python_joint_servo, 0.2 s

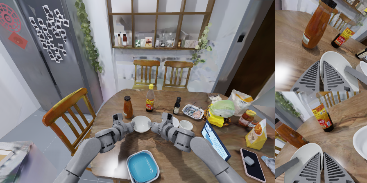R joints -54 -23 -18 -111 64 -34 -28, 592 -61 51, 75 34 -57, 5 -88 -47, 8. L joints 56 19 16 -112 -60 36 28, 591 60 49, 76 -32 -57, -2 -88 47, 9. Base. Camera 51 27 671, 84 0 -54, 0 -100 0
right.servo_j([-0.947, -0.404, -0.320, -1.945, 1.118, -0.593, -0.497])
right.gripper.move(0.008)
left.servo_j([0.973, 0.323, 0.280, -1.949, -1.051, 0.635, 0.497])
left.gripper.move(0.009)
base.move(0.000, 0.000, 0.000)

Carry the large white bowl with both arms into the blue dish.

right.servo_j([-0.961, -0.409, -0.312, -1.977, 1.129, -0.603, -0.516])
right.gripper.move(0.000)
left.servo_j([0.988, 0.324, 0.272, -1.983, -1.062, 0.644, 0.516])
left.gripper.move(0.000)
